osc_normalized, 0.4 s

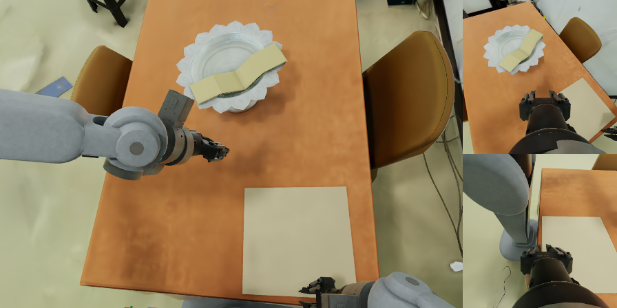R 117 -207 33, -2 50 -87, 100 5 0, 19. L 435 -13 201, 36 -21 -91, -46 -89 2, 45. Camera 159 -186 849, 36 20 -91, 8 -98 -18

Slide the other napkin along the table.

[0.000, 0.000, 0.000, 0.000, 0.000, 0.000, 0.60, -0.354, 0.086, -0.084, 0.019, 0.045, 0.205, 0.38]
